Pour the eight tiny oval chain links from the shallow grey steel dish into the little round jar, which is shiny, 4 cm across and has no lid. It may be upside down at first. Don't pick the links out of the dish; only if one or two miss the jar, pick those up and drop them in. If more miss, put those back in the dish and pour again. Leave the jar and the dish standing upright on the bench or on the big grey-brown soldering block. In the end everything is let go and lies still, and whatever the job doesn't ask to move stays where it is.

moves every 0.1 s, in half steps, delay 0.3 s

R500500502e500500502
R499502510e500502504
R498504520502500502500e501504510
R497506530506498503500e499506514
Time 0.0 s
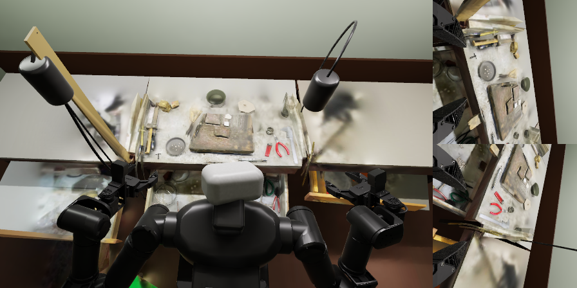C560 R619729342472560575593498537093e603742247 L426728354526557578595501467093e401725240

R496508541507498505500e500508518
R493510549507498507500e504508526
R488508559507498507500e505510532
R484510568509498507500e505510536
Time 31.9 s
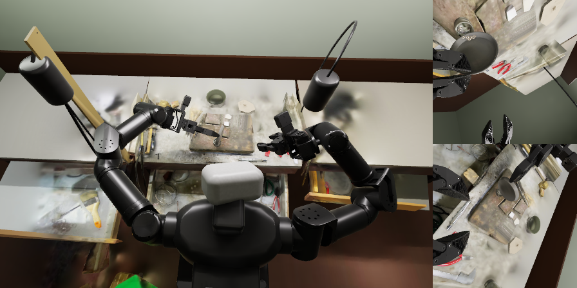C560 R551725382465576555584498555058e630702309 L501744401591539489528421446004e405686344

L486502505495500488497
L489502507495498488497
L488502505495498488497
L488502505497500488497
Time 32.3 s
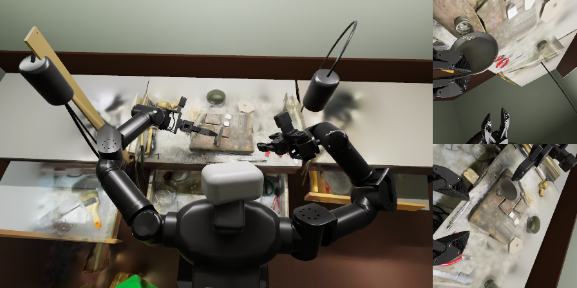C560 R551725382465576555584498555058e630702309 L498745402595530488520416449004e406689344

L494502505497500492497
L494502503497500494497
L494498503497500492497
L492502505497500492497
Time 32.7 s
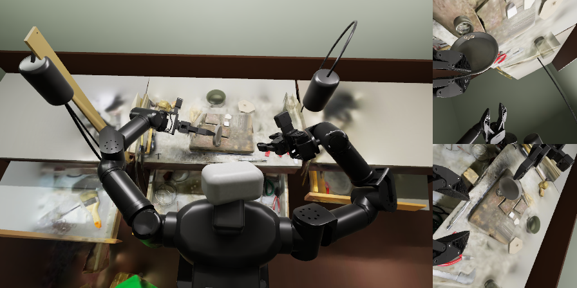C560 R551725382465576555584498555058e630702309 L496745403597522487513413452004e407692344

L492504503497500492497
L492502503497500492497
L492502503497500492497
L494502505497498492497
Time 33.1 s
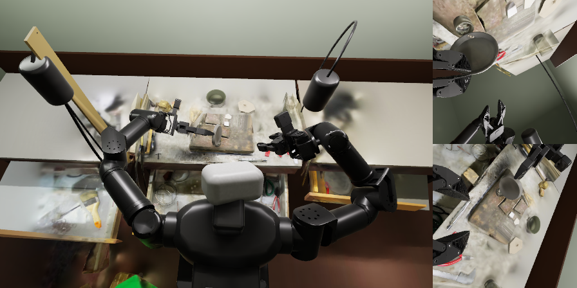C560 R551725382465576555584498555058e630702309 L495745403598517487509412453004e408694345

L492504505497498492497
L492500505497500490497
L492502505497500490497
L494504503497500492497
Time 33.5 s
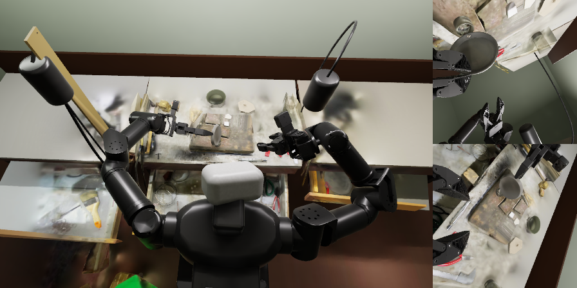C560 R551725382465576555584498555058e630702309 L493745404599511487504411455004e409696345

L492504503497500492497
L496502502
hold
hold
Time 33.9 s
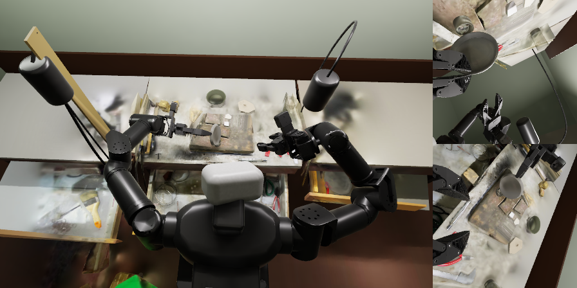C560 R551725382465576555584498555058e630702309 L492746404599504486497410457004e410698345

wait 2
L504486500500500504497
L506476499503500510497
L520458496508500519497
L535450491511500529497
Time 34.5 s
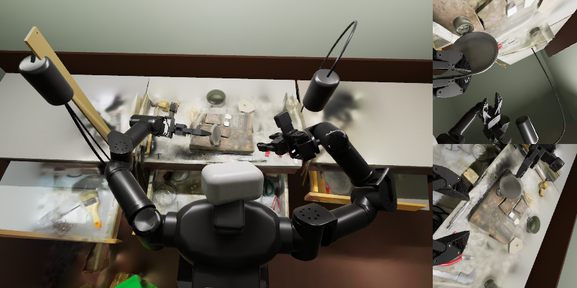C560 R551725382465576555584498555058e630702309 L492746404599505487499410457004e410697345

L543446486513502531497
L543452486513502531497
L535464487510502525497
L529470489510502521497
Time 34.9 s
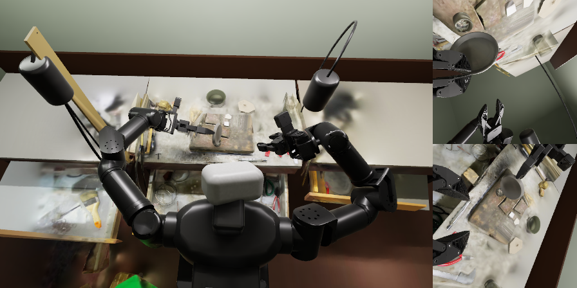C560 R551725382465576555584498555058e630702309 L498740403596526488517414452004e406689344

L525480492508502519497
L523480490505502514497
L523482492505500514497
L523486492508500517497
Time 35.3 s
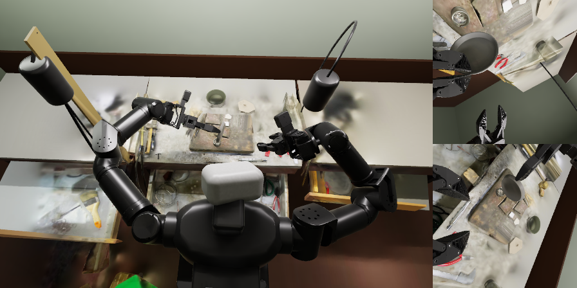C560 R551725382465576555584498555058e630702309 L504736401590543490532422447004e406681344

L525484490508502517497
L521484490506502516497
L514488495503502508497
L512492495503502508497
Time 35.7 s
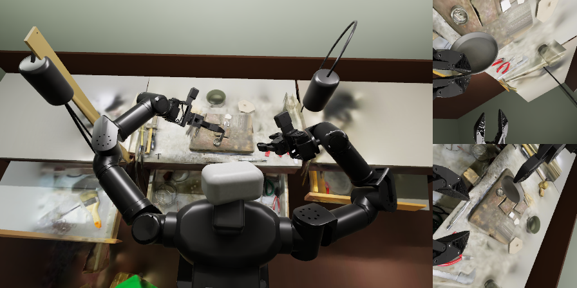C560 R551725382465576555584498555058e630702309 L508734399584554492541428444004e408677345

L512496495503500512497
L516490494505502512497
L513492493505502512497
L512494495503500510497
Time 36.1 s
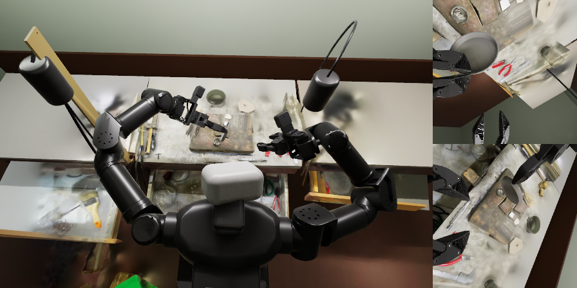C560 R551725382465576555584498555058e630702309 L511732399579560493546433442004e411673346

L512494495503502508497
L510496495503502508497
L508494497503500508497
L506494497503500508497
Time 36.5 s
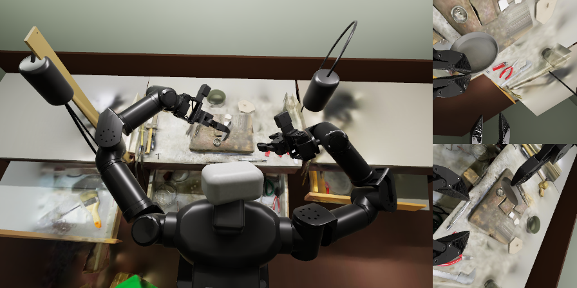C560 R551725382465576555584498555058e630702309 L513732398575566494550438440004e413670347

L508496495503500508497
L508496495503500506497
L508496495503502506497
L508496497503500508497
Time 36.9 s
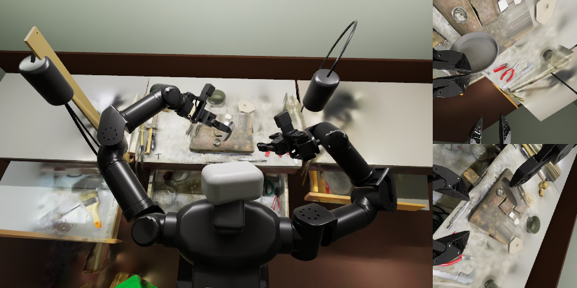C560 R551725382465576555584498555058e630702309 L515731397571570496554442439004e416668348

L508496497503500508497
L508496497503500508497
L508496497503500508497
L508494497503502506497
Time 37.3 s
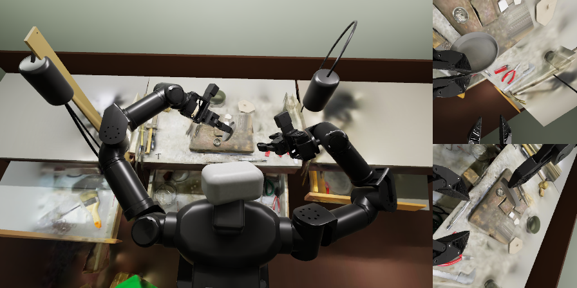C560 R551725382465576555584498555058e630702309 L517731396567574497557446438004e418666348

L504496500
hold
hold
hold
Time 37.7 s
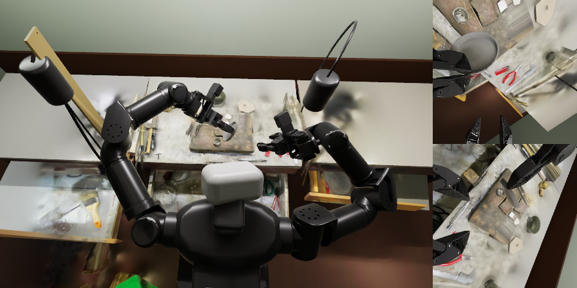C560 R551725382465576555584498555058e630702309 L518730396565576497558448437004e420664349

hold
L480518498503500512497e498496498
L429570493513504533497e489492493
L364622485522512558497e479492488
L302646487530518578497e470492483
L274626491534524585497e468490479
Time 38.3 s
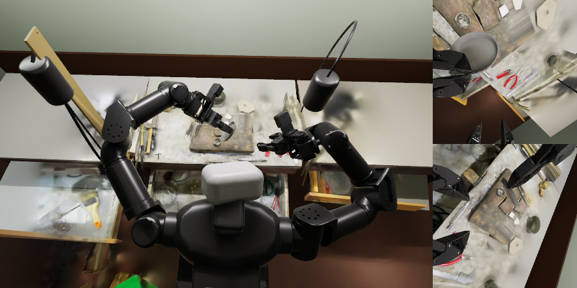C560 R551725382465576555584498555058e630702309 L508740396551586502565464433004e418663348

L277590497538528581497e466490477
L309552502535530569497e466492477
L359526499527526552497e472494481
L420510500517518531497e483496488
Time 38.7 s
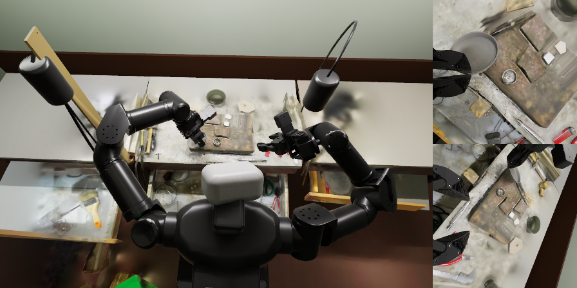C560 R551725382465576555584498555058e630702309 L468762397502598522559516421004e414662345

L470502497505508512497e491498495
L494500499
hold
hold
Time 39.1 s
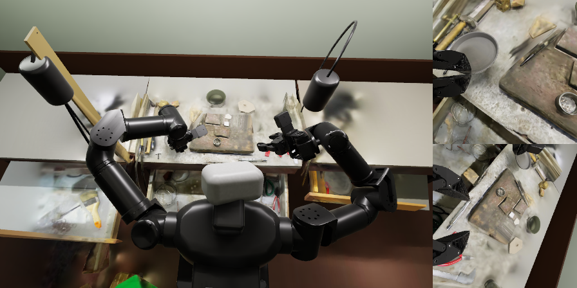C560 R551725382465576555584498555058e630702309 L449765397481592535541540418004e410661342

hold
L500510500
L500520500
L500530498
L498530498
L498520498
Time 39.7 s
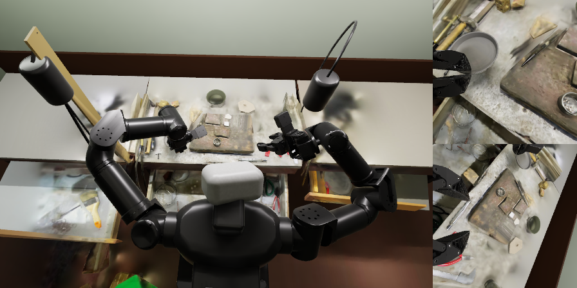C560 R551725382465576555584498555058e630702309 L449766397482592536541540418004e410662342

L500518500
L500520500
L498520498
L498518500
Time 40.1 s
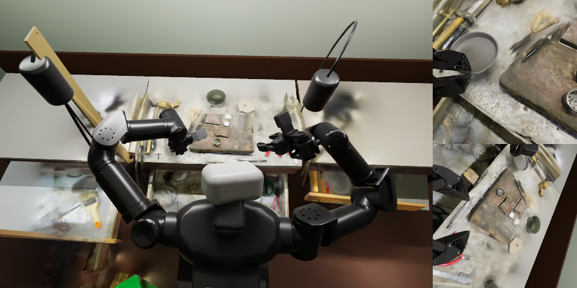C560 R551725382465576555584498555058e630702309 L449771397482592536541540418004e410664343

L498518500
L498520498
L498514498
L500512500
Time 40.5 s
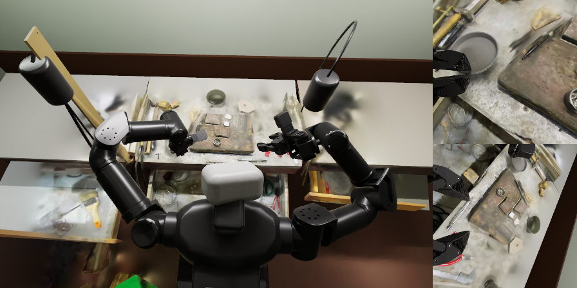C560 R551725382465576555584498555058e630702309 L449774397482592536541540418004e410666344

L500512502
L498514500500498500497
L498514500
L500514498
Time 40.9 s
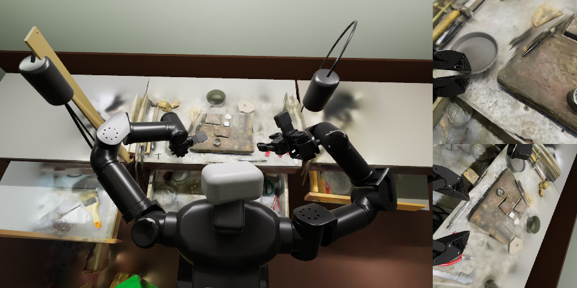C560 R551725382465576555584498555058e630702309 L449776397482592536541540418004e410667345

L500510498
L498508500
L498508500
L500512498
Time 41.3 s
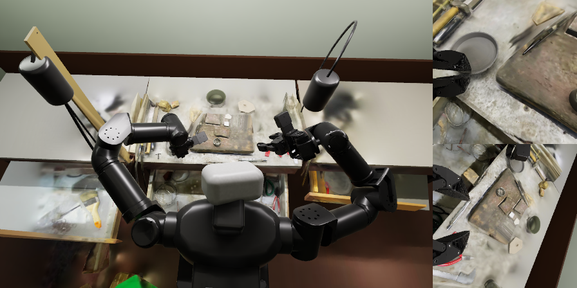C560 R551725382465576555584498555058e630702309 L449778397482592535542540418004e411668345

L500512500
L498510500
L498510500
L500510498
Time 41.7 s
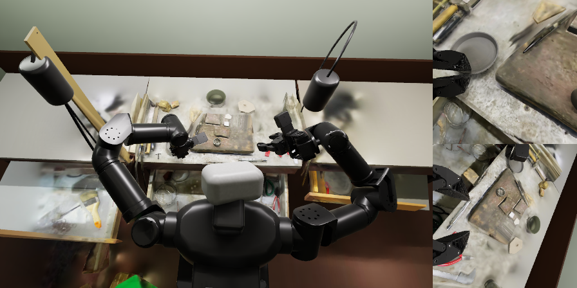C560 R551725382465576555584498555058e630702309 L449780397482592535542540418004e411669345

L500510498
L498512500
L498510500
L498506498
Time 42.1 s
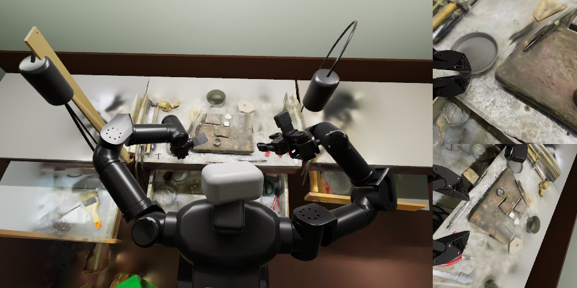C560 R551725382465576555584498555058e630702309 L449781397482592535542540418004e411670346

hold
hold
hold
L500502500500500500514
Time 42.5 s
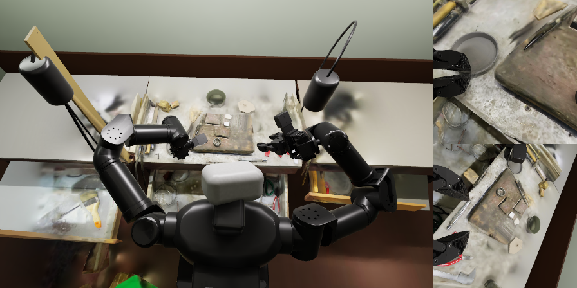C560 R551725382465576555584498555058e630702309 L449782397482592536542540418004e411670346

L500502500500500500514
L500502498500500500512
L500502498500500500505
hold
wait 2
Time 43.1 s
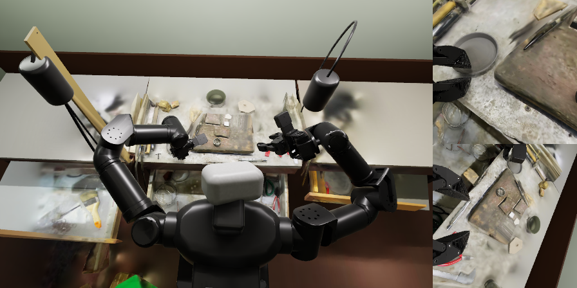C560 R551725382465576555584498555058e630702309 L449782397482592536542540419016e411670346

hold
L507464485
L515426470
L522394476502502498511
L522386476504502498511
L513428491504500500509
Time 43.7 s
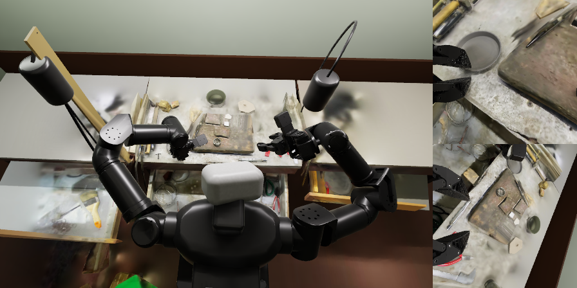C560 R551725382465576555584498555058e630702309 L450776393481592534542539418016e410667344

L506472503
L500496502
hold
hold
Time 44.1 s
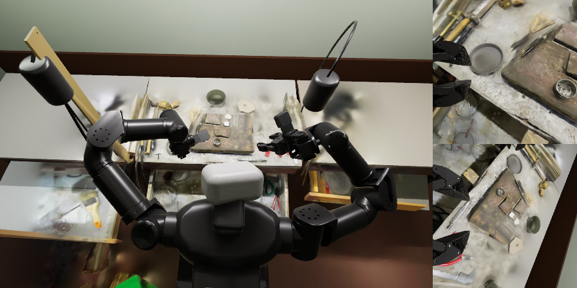C560 R551725382465576555584498555058e630702309 L452762390482592535542540418027e409659341

hold
hold
hold
hold
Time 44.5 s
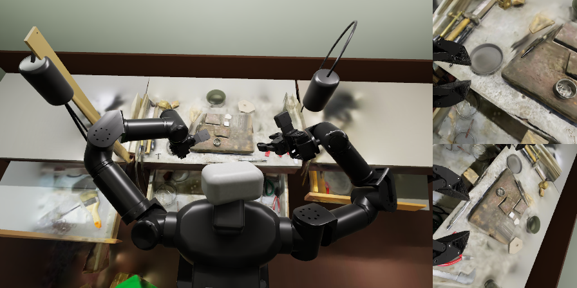C560 R551725382465576555584498555058e630702309 L452762390482592535542540418027e409659341

hold
hold
hold
hold
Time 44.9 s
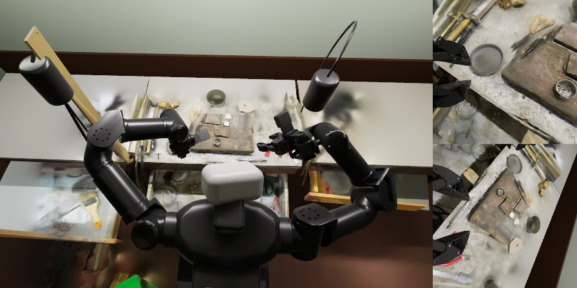C560 R551725382465576555584498555058e630702309 L452762390482592535542540419027e409659341

hold
hold
hold
hold
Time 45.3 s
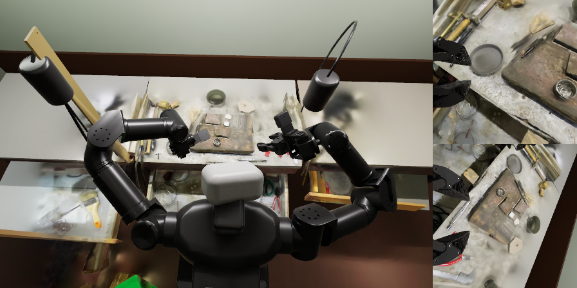C560 R551725382465576555584498555058e630702309 L452762390482592535542540419027e409659341

done
